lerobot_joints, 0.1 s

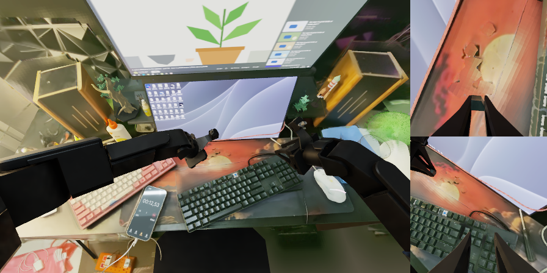R joints 4 36 16 -106 -33 19 49, 461 -205 163, 50 43 -75, 65 -76 0, 28. L joints 38 -24 -79 75 43 -8 -44, 499 38 42, 16 -37 -92, -90 -44 2, 16. Torso joints 0. Base. Camera 218 24 655, 51 0 -86, -1 -100 -1
{"right_j1.pos": 4.1, "right_j2.pos": 35.8, "right_j3.pos": 15.6, "right_j4.pos": -106.1, "right_j5.pos": -33.0, "right_j6.pos": 18.8, "right_j7.pos": 49.3, "right_grip.pos": 28, "left_j1.pos": 37.6, "left_j2.pos": -24.1, "left_j3.pos": -79.4, "left_j4.pos": 75.4, "left_j5.pos": 43.3, "left_j6.pos": -7.9, "left_j7.pos": -43.8, "left_grip.pos": 16, "t1.pos": 0.0, "forward.pos": 0.0, "left.pos": 0.0, "turn_left.pos": 0.0}

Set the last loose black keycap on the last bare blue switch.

{"right_j1.pos": 4.1, "right_j2.pos": 35.8, "right_j3.pos": 15.6, "right_j4.pos": -106.1, "right_j5.pos": -33.0, "right_j6.pos": 18.8, "right_j7.pos": 49.3, "right_grip.pos": 30, "left_j1.pos": 36.0, "left_j2.pos": -25.5, "left_j3.pos": -78.9, "left_j4.pos": 75.5, "left_j5.pos": 41.2, "left_j6.pos": -10.7, "left_j7.pos": -33.8, "left_grip.pos": 13, "t1.pos": 0.0, "forward.pos": 0.0, "left.pos": 0.0, "turn_left.pos": 0.0}
